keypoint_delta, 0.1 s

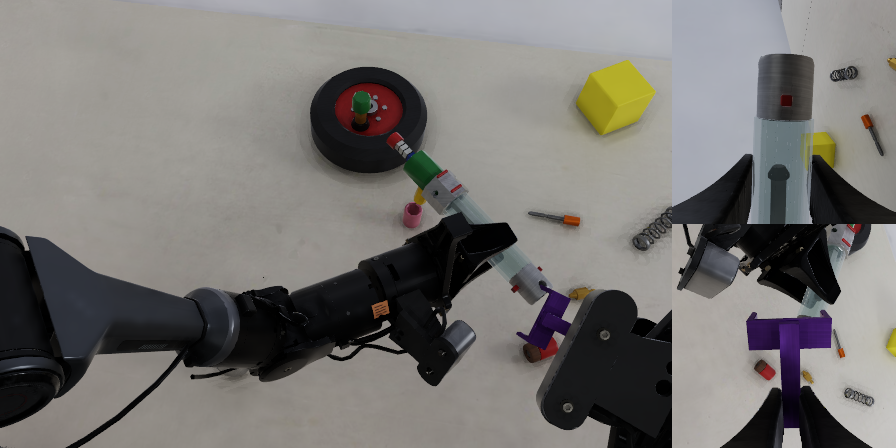R 195 474 161, -15 80 59, 44 -48 76, 9. L 149 566 289, 90 14 42, -15 99 -2, 30. Camera 722, 0 87 49, 100 0 0

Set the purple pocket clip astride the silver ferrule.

R487489548489502487489519471 L509526455513453488504513478
